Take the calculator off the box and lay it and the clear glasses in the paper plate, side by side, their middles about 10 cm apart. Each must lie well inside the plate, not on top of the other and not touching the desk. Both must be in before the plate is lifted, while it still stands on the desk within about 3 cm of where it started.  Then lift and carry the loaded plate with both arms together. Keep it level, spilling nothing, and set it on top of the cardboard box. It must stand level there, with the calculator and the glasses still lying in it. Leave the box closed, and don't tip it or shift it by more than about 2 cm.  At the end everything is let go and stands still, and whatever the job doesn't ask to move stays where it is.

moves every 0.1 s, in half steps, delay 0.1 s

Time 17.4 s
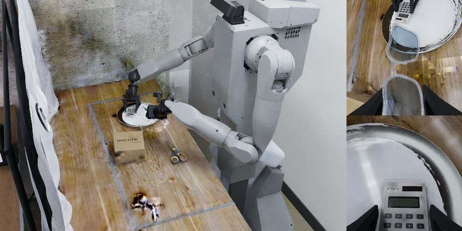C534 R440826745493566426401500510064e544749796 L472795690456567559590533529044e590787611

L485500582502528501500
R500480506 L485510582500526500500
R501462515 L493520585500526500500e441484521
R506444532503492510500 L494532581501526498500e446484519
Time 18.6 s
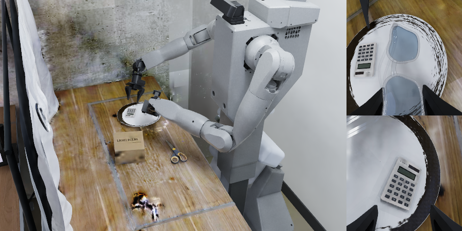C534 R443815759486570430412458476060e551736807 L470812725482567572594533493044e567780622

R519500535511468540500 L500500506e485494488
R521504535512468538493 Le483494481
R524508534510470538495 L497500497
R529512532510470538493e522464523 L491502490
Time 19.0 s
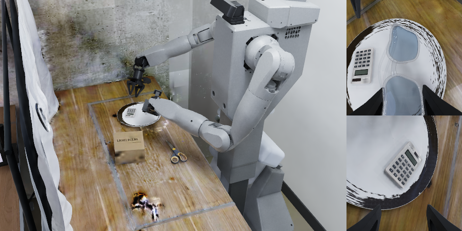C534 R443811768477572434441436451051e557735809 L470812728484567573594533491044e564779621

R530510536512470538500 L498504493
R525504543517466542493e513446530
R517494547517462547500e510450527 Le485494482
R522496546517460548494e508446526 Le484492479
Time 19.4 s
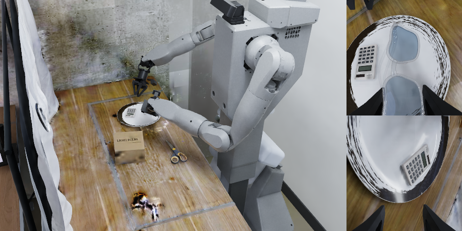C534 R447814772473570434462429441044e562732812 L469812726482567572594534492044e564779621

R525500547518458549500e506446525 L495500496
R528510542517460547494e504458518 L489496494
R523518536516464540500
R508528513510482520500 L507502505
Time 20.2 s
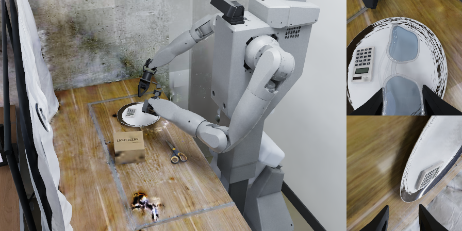C534 R451819779467566433513433427034e560724815 L470812727484567573594533491044e561778617

R496496501e505508498 L504502501
L505502504
hold
hold
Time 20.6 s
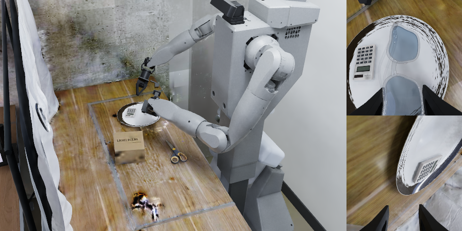C534 R448816779466566433515433427034e560724815 L469812727483567572594533491044e561778617

hold
hold
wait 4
L497514509
L492528516
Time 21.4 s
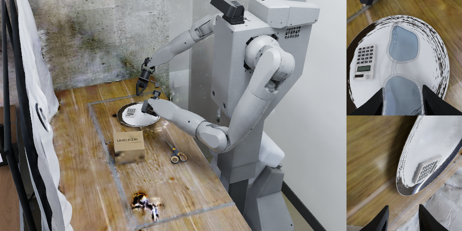C534 R449816779466566433515433427034e560724815 L469812726483567572594533492044e561778617

L489544526
L490548535502502501500
L494540530
L497532520e484492509
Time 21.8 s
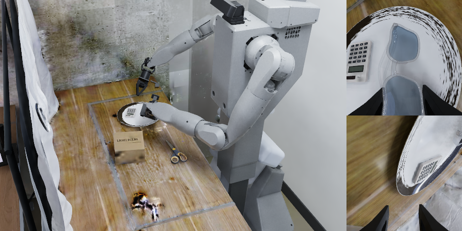C534 R449816779466566433515433427034e560724815 L467821730482567572594533492044e559777621

L499524508e484492496
L497514501
L491502495500500500515
L496500499500500500515
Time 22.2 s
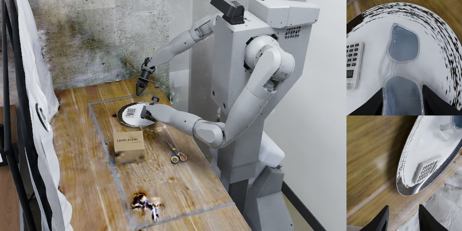C534 R449816779466566433515433427034e560724815 L467826732483567573594533492044e557776622

L499498502502500501511
hold
hold
hold
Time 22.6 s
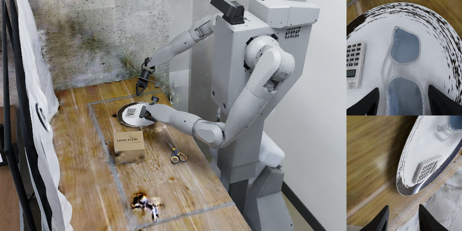C534 R449816779466566433515433427034e560724815 L466825732483566573594534492057e557776621

hold
L504482489
L506466477
L508450454494504511500
L509448439487510519500e492494416
L505468438478516532495e480486414
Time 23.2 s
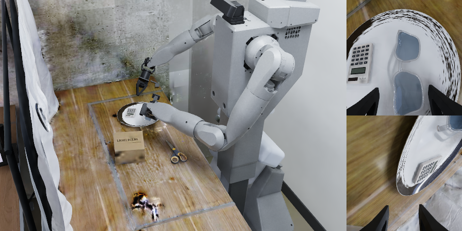C534 R449816779466566433515433427034e560724815 L468818728482566573592537490057e558776616

L489486443472518541495
L487494453471518545493
L496498458474520544500
L496494458474520544494
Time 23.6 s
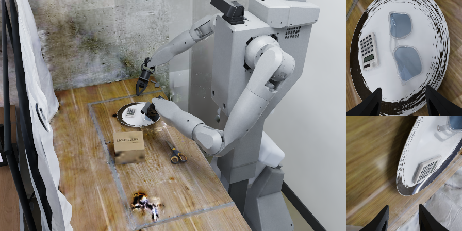C534 R449816779466566433515433427034e560724815 L467815718471572563577557470050e554773602

L494496457472520541500
L488492457474520544494
L488490457474520544500
L492492457474520544494
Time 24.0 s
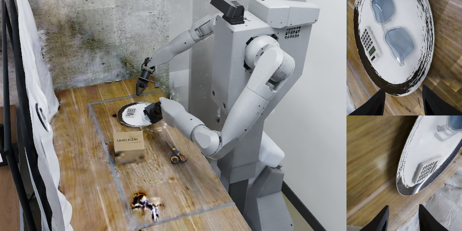C534 R449816779466566433515433427034e560724815 L467815712460573555555568451043e551769593

L493494459474520544500
L489498466476518538495
L485504471477516534500
L478516490486510522500e501502503
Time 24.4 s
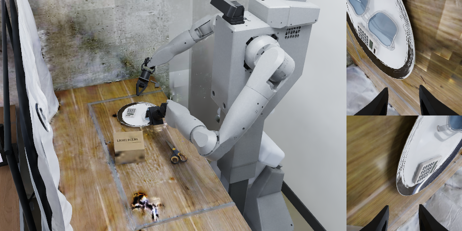C534 R449816779466566433515433427034e560724815 L466814705445568549524568431035e547764584

L475526506494504511500e508516524
L487524508
L509518512
L508502507
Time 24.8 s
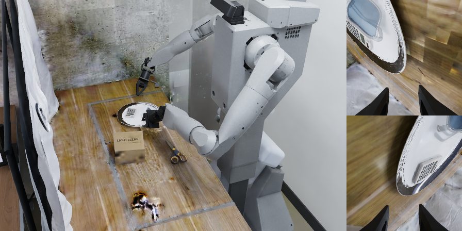C534 R449816779466566433515433427034e560724815 L461818703441566547517566427034e547764585

L501498504
hold
hold
hold
hold
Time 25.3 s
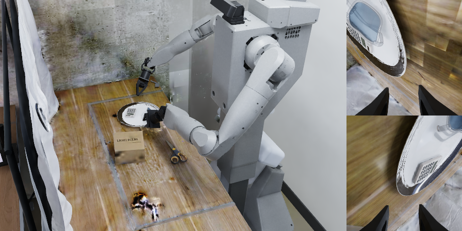C534 R449816779466566433515433427034e560725815 L462818704442566547517566427034e547765586

hold
R495512490 L492510510
R490526480 L486522521
R484530473 L482528532
R480526474497500501500 L484532533
R478518479497502501495 L487528525498502499495e505516540
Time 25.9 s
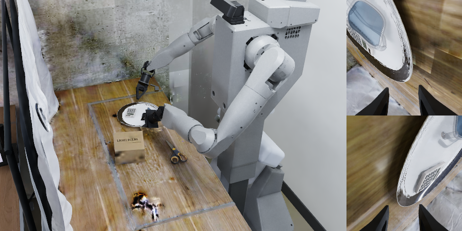C534 R449821775468566432515433428034e558727813 L459820707441565548516567428034e546765589

R478512484499502502495 L489522517498502499495e510516531
R486510486499500502492e484502496 L493518513501500498492
R489510490501500503494e484498498 L495518509501500498495
R495506496502500501492 L496510505500500500492
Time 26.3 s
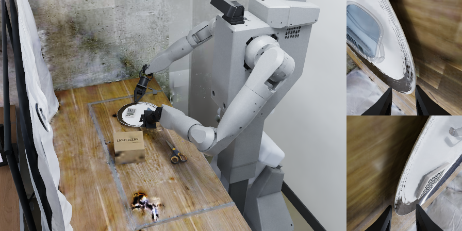C534 R446825771467565431515432428028e556732811 L457824711442566548516567427027e547767596

R491496501501500503492 L499504502500500500492
R491492501499500502492 L502502501498500499492
R496494501499500502492 L502502501500500500493
R496496501500500500493 L502502501500500500494
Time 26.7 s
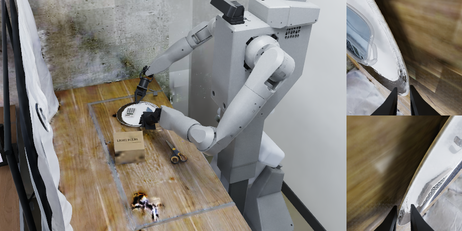C534 R446827771467565432514432428014e555732811 L456826711442567547516566427013e547767597

R497496501500500500495 L501500503500500500495
R498496499500500500495 L501500503500500500495
R499498497500500500495 L501498503500500500495
R501500498500500500495 L501498503
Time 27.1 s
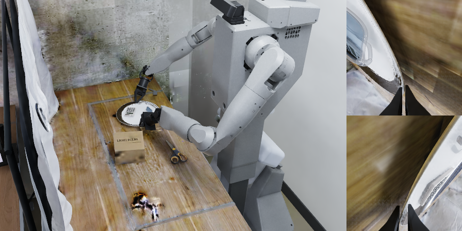C534 R446827772467566432514432428009e555732811 L456826710442567547517566426004e547767597

R501500498500500500506 L501498503
L501498504
R501486498 L501484503500500500506
R501472498 L501470503
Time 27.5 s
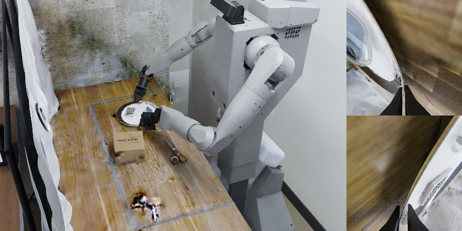C534 R445826772467566432514432428009e555731811 L456826710442567546517565426003e547767597

R500458500 L502454505
R502454501 L502450505
R504460499 L501454504
R507470498e498464516 L501464503
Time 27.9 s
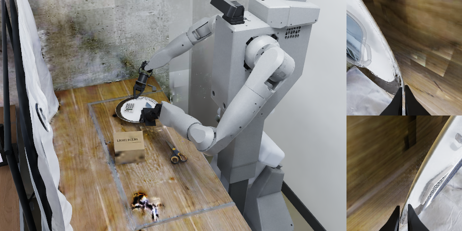C534 R444818772466565432514432428009e556726813 L456819711442567546517565426003e546766595

R509490499e499476510 L504482501
R506500500 L504492501
R504504499
hold
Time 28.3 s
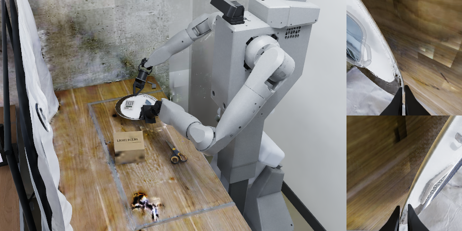C534 R444814772466565432514432428009e555722815 L456815711442567546517565426003e545765594

R504504499
R503502499
hold
R502518501 L499514502
R502532501 L499528502
R497540501 L499536502
R495540502 L497536503
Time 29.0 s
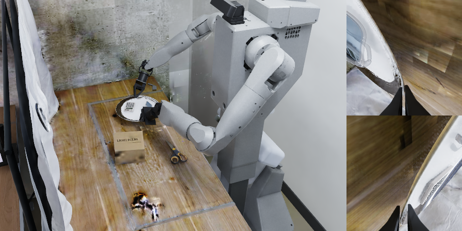C534 R445817772466565432515432428009e555723815 L456818710443567546517565426003e545766594

R493534502 L495532502
R493528502 L495526502
R493518502 L497518503
R493514502 L497512503
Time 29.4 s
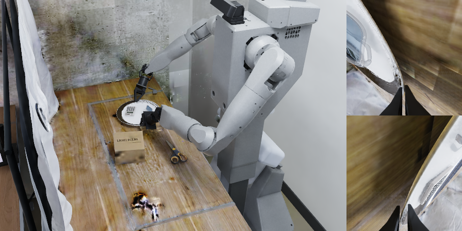C534 R445825772467566432515432428009e554728812 L457826710443568547517565426003e547767596

R495506502 L495504502501500503516
R495502502 L497500503501500503516
L497500501499500502511e507506505
L498504495
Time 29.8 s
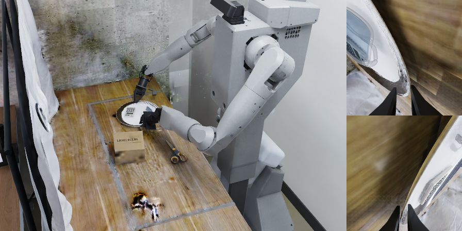C534 R445826772467565432515432428009e553730811 L456826712442566548515566427017e547768597

L498506495
L498504495
L496502494
L496504501
L495506507
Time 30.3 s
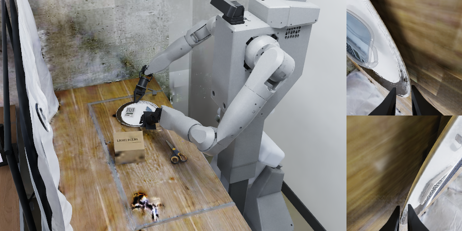C534 R445826771467565432515432428009e553730811 L456826712442566548515566426018e547768598

L498504512
L500500513
L501500504502500501495
Re497492503 L501498504502500501495
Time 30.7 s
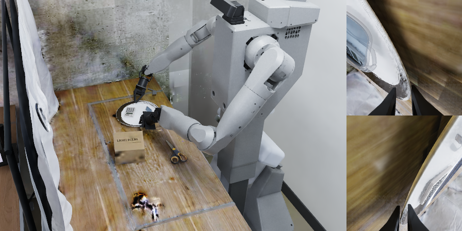C534 R445826772467565432515432428009e553730811 L455827712442567547516565426017e547768599

Re497492503 L501498504502500501493
L502498505502500501495
L502496505502500501495
L502494507502502501495
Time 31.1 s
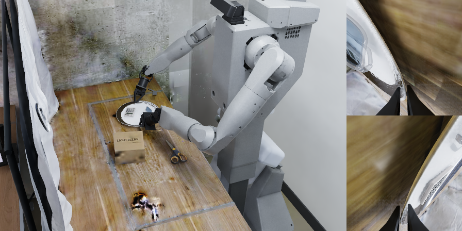C534 R445826772466565432514432428009e553730811 L455828712442567546517565426008e547768599

L502494507502502501495
L502494507502502501495
R503502497 L502496507502502501495
R503486497 L502482507502502501506
R503472497 L500466506
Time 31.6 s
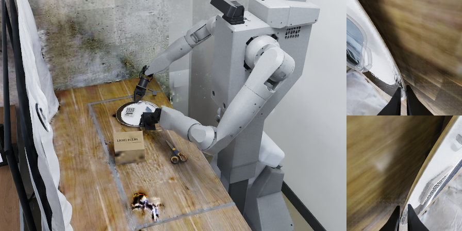C534 R445826772466565432514432428009e553729812 L455828712442567546517565426007e547768599

R503458497 L502450507
R503452499 L504446508
R503458497 L502450507
R505468498 L502458507
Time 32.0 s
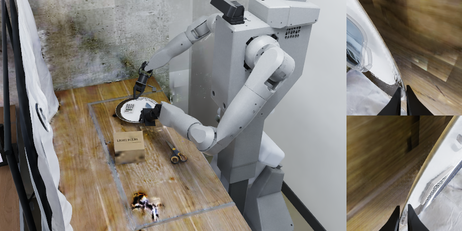C534 R445820772466565432515433428009e554725814 L455821712442567546517565426007e547768597

R509486499 L504478506
R505494498 L504490506
R505502498 L505498504
L504498506
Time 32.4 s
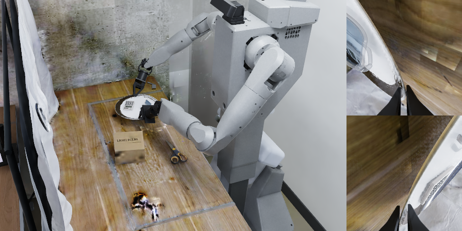C534 R444815772466565432515433427009e554721816 L455816712442567546517566427007e546766596

R501498496 L502498505
L501498504
R499496497 L501498504
L502498505
L502498505
L501498503
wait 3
R499490485 L500490487
R498480470 L499480474
R500468447 L496466452
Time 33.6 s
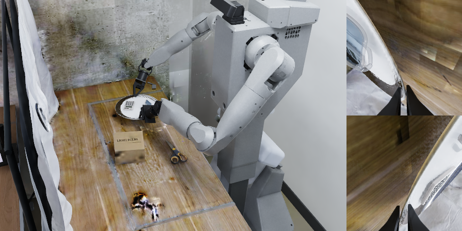C534 R444815771466566433514434427010e554720816 L456815711442567547517566426007e546766594

R500458434 L493460436
R501454426 L494454428
R502454424 L494454423
R502456422 L496456422
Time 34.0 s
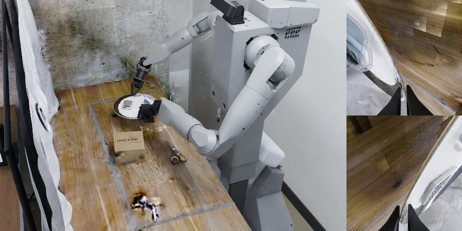C534 R443806760466567434515435426010e555719816 L454807700442566547516566427007e546763584

R501456420e508516494 L494458421
R498462416e500516494 L494466417
R497468414496500501500 L491472414
R496476409 L490482409
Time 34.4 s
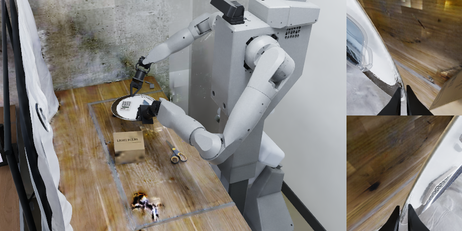C534 R443800748466567434514434426010e556721816 L454800688442567547516566426007e548760574

R494480409497502501500 L486488408500500500500
R493484406 L487494406
R491484406e464514487 L485494405502502501500e535484444
R491484407495500502500e467522484 L487496406e536484447
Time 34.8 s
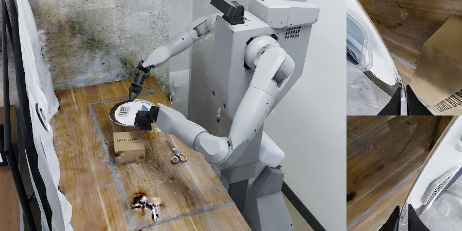C534 R442798729464567435512434426010e552725813 L453798669444568547516565426007e554755561

R491486412 L489498407
R496488441 L492500440
R493488436495500502500 L491502437498500499500
R495492424496502501500 L489502424
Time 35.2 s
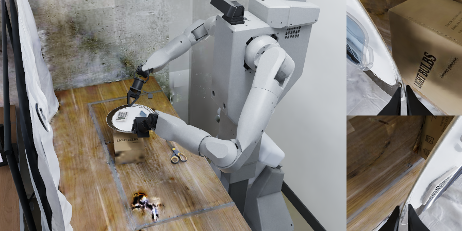C534 R441798716463567435512434426010e547731810 L451797656444567549514566426007e559752552

R496490405 L488502402500500500500
R491482401495502502506 L488500398500500500500
R490482403495502502500 L485498399
R490486403493502502500 L485500399498500499500
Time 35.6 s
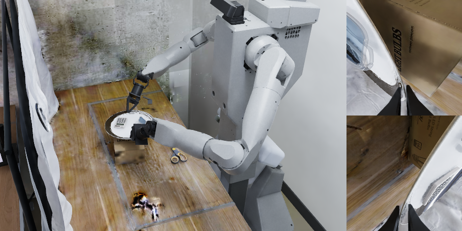C534 R441798701462568437510435425010e545741803 L450798641445567550512566426007e563748545

R490496409493502502500 L487508406
R492504414494502500500 L487516411e530490477
R494520445 L492534440e524506494
R496534471 L495548466
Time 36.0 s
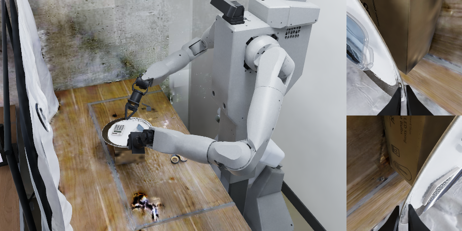C534 R440799686460567437509434425010e543751794 L448798626446567551510566425006e567744540

R501540492 L503552486
R502534494 L503544491
R502516494 L500524489
R500504494 L498512489
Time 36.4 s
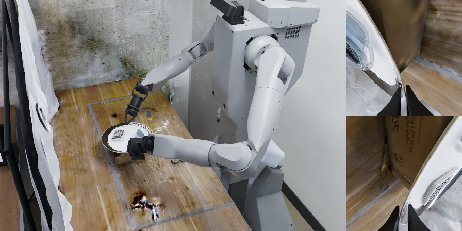C534 R440805685461567436509434425010e543755791 L448804624446566551511566426006e569746541

R500500494 L498506489
R500500494 L498506489
R500500494 L498508489
R499498496 L498506489
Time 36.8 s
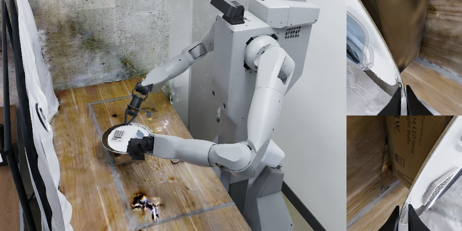C534 R440806685461566436509434426010e543755790 L448805624446567551511566426006e568746541

R499498496 L499506491
R501496498 L499504491
R501498498 L498504493
L500502494
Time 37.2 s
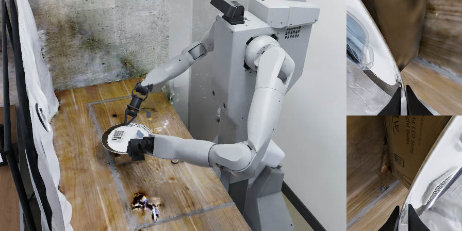C534 R440806685461566436509433426010e543755790 L447805624445566551511566426006e569747541

L500502494
L499502496
hold
hold
R500500500502500501526 L499500497500502500531
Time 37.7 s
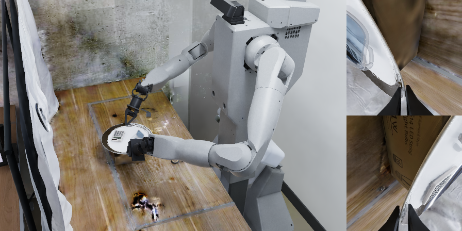C534 R440806684461566435509433426010e543755790 L447806624445567551512566426006e569747541

R500500500502500501526 L501500498500502500531
R496504505502502501518 L499502496499500502520
R493508513 L497504490
R496508511 L497504490
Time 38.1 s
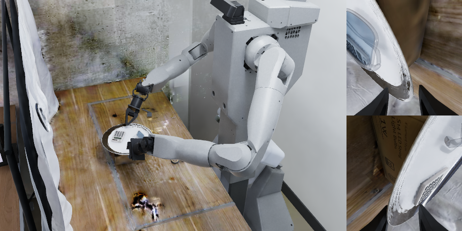C534 R441804682462564434510432428034e543756790 L448805625446566552510567426035e569747541

R497506508 L498502493
R498502506
R505490517 L510488489
R514478526 L519476481
R526466541 L534460465
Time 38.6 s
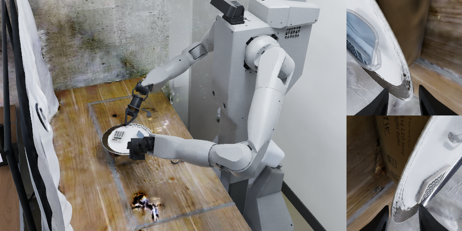C534 R441803684461564434509431428035e543754791 L449804625446566552510567426035e570746540

R534458553 L539452450
R532466548 L533458455
R528478535 L526470463
R518494515 L515484482
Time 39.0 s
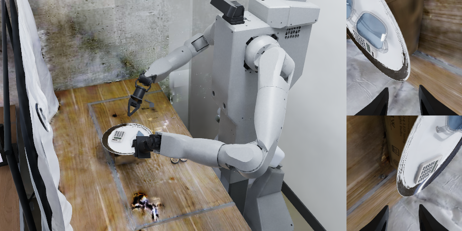C534 R444795693460565435509432427035e546746800 L456796617445565552510567426035e577741533

R511502504 L504494495
R507504498
R504502499
hold
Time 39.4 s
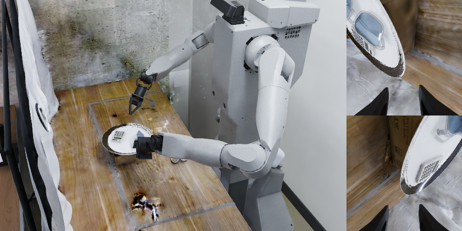C534 R446794694461565435509433426035e547743802 L457796615445566552511567426035e579740532

hold
hold
hold
hold
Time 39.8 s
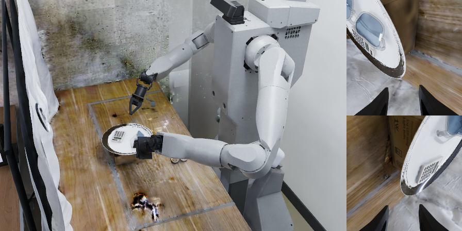C534 R446795694461565435509433426035e547743802 L457796616446566552511567426035e578740532

hold
hold
hold
hold
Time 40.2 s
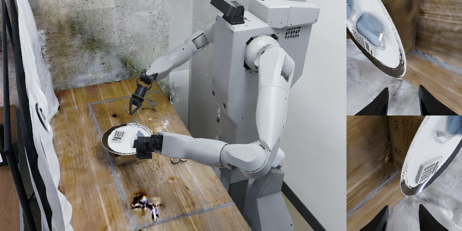C534 R446795694461565435509433427035e547743802 L457795616445566552511567426035e578740532

hold
hold
hold
hold
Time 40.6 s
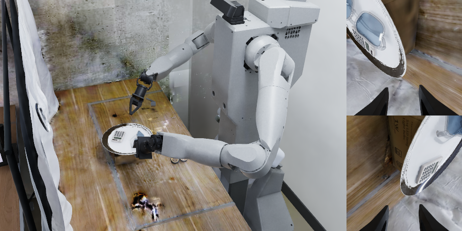C534 R446795694461565435509433427035e547743802 L457795616445566552511567426035e578740532

done
